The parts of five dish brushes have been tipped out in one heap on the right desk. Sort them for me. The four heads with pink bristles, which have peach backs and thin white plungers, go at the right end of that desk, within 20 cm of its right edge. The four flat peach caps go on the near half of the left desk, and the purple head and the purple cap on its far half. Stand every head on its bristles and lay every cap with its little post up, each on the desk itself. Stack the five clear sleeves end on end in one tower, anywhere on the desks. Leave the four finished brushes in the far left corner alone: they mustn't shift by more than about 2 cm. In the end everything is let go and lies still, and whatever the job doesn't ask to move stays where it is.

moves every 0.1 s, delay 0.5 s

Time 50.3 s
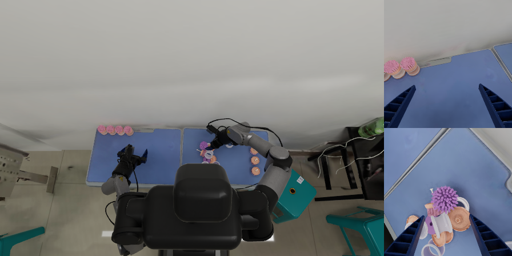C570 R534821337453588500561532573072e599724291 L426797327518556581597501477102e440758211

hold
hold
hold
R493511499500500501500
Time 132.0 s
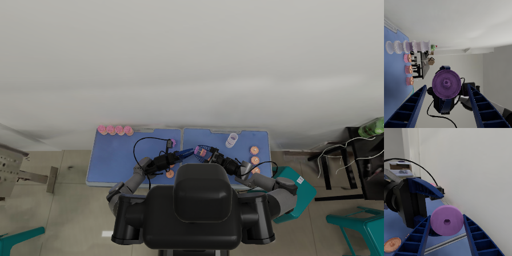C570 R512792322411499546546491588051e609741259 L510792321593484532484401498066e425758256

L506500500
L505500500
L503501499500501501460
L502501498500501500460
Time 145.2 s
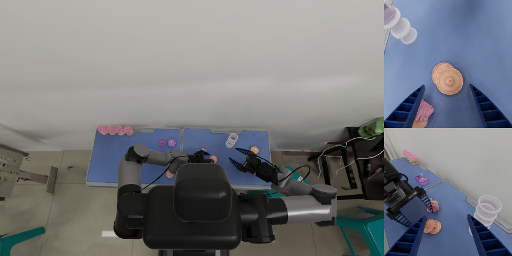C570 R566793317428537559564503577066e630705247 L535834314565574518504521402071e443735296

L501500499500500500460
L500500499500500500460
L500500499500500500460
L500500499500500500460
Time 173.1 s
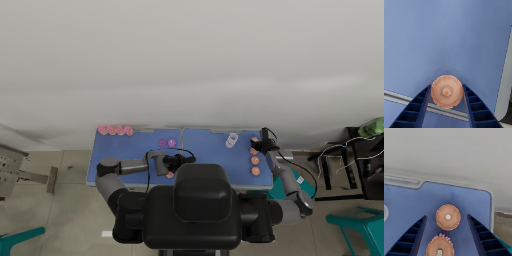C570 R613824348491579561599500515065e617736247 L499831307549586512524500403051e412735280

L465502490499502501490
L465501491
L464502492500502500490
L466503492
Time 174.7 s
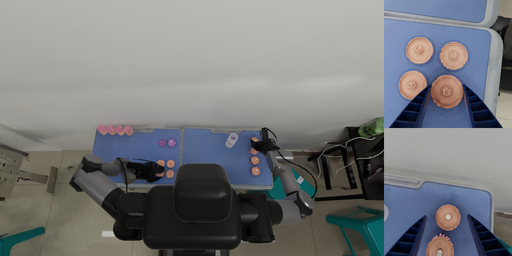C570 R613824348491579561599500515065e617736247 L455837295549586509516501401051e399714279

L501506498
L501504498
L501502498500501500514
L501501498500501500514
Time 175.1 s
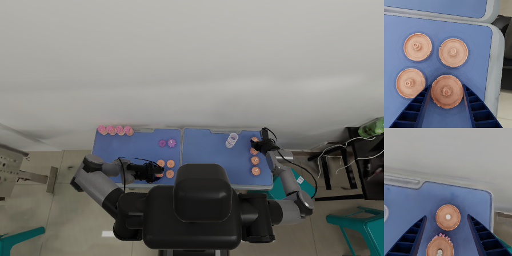C570 R613824348491579561599500515065e617736247 L455838295550586509516501401051e399716279

L501501499499500500512
hold
hold
hold
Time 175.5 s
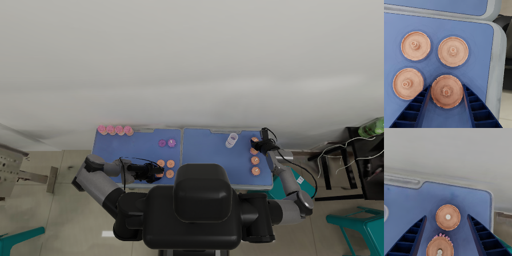C570 R613824348491579561599500515065e617736247 L455840295550586509516501401051e400717279

hold
hold
hold
hold
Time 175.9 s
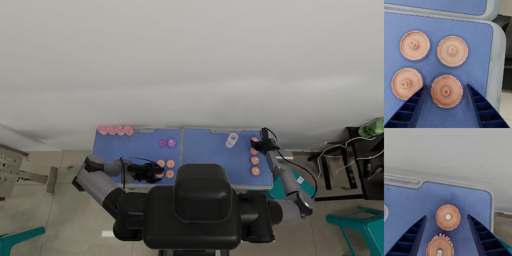C570 R613824348491579561599500515065e617736247 L455840295550586508516500401063e400717279

hold
hold
hold
hold
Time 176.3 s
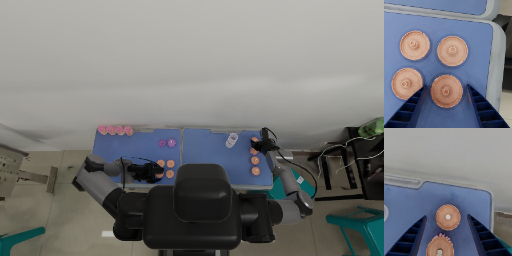C570 R613824348491579561599500515065e617736246 L455840295550586508516500401063e400716279

R493495493 L496488503
R486490486 L491477506
R481487480 L485473513
R480487480 L483475516
R482489482 L483476516
R489493490 L486482512e493484495
R491495491 L488487510
R491494491 L493488508
R489495491 L492489509
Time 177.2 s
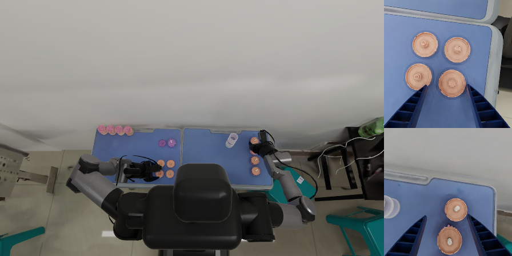C570 R608820342491579561599499515065e618735240 L451833297550586509517500401063e397711278

R491496493 L492492507
R493496494 L493494505
R495497495 L495494504
R496498496 L496495503
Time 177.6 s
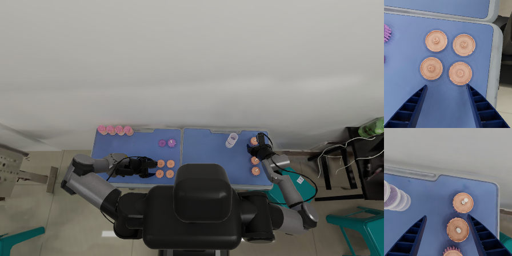C570 R604817337491579561599499515065e618734234 L446826301550586508515500401063e395705277

R496498497 L496496503e495501492
R496498497 L496496502e494502491
R495498497 L497496503
R496499497 L498496503
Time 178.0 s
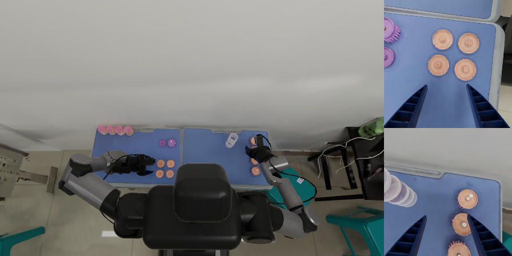C570 R601815334491579561599499516065e618734231 L444823304550586508515500401063e394702276

R497499498 L498498502
L498499502
hold
hold
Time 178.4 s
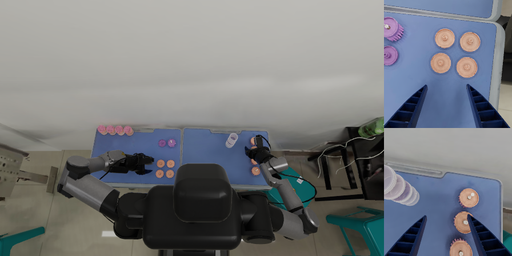C570 R600814333491579561599499516065e618734230 L442822305549587508515500401063e393702274

hold
hold
hold
hold
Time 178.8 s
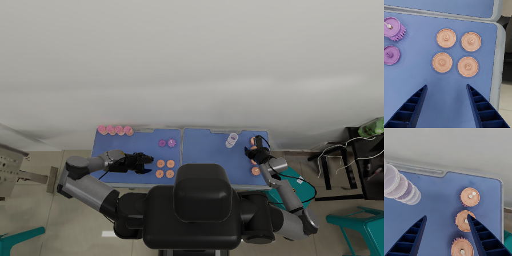C570 R599814333491579561599499516065e618734229 L442821306549587508515500401063e393701274

hold
hold
hold
hold
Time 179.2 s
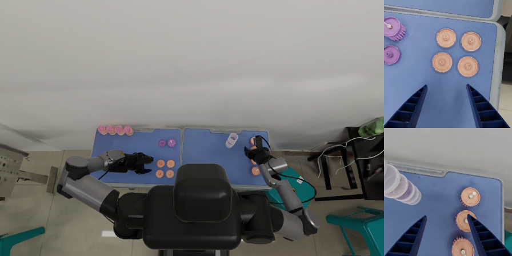C570 R599814332491579561599499515065e617734229 L442821306550587508515500401063e392701274

hold
hold
hold
hold
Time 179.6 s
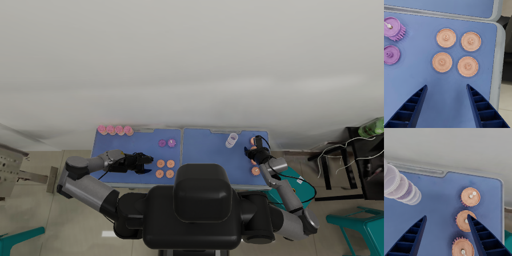C570 R599814332491579561599500515065e617734229 L442821306550587508515500401063e392701273

hold
hold
hold
hold
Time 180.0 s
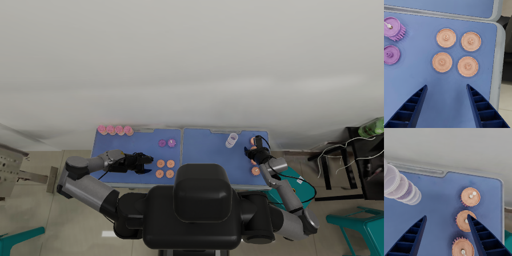C570 R599814332491579561599500515065e617734229 L442821306550587508515500401063e392701273

done
